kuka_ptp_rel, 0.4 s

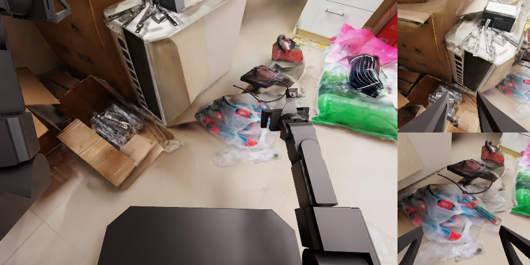R joints -6 9 0 -86 -1 0 35, 611 -267 384, 84 -8 -53, 0 -99 14, 99. L joints 35 -26 6 100 32 -7 -81, 655 343 680, 82 -10 -57, -13 -99 -1, 36. Torso joints 260. Base. Camera 220 23 888, 51 -1 -86, 2 -100 2

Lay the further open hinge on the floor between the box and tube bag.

L: GRIP(36.5)
SET_base({forward 6.4, left 18.9, turn_left -2.24})
